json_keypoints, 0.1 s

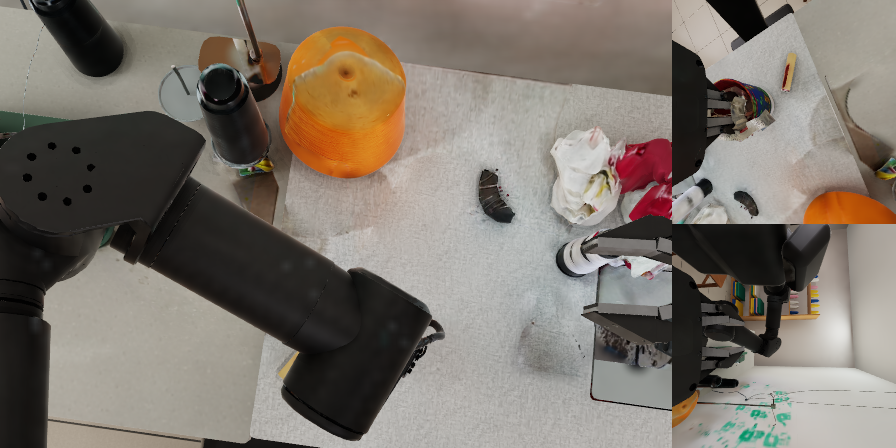R 293 -125 500, -7 100 0, 100 7 0, 35. L 261 -14 71, 5 -13 -99, 92 -39 10, 11. Camera 211 39 970, 20 3 -98, 13 -99 0
{"right": {"points": [301.6, -245.1, 500.2, 265.3, -127.4, 500.1, 320.0, -123.3, 499.9]}, "left": {"points": [255.4, 2.4, 189.7, 275.7, -19.6, 72.4, 247.0, -7.5, 69.3]}}

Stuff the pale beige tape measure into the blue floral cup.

{"right": {"points": [301.5, -245.0, 500.3, 264.9, -127.4, 500.2, 320.3, -123.3, 500.1]}, "left": {"points": [253.9, 3.6, 195.8, 278.3, -19.8, 79.1, 242.9, -4.8, 75.1]}}
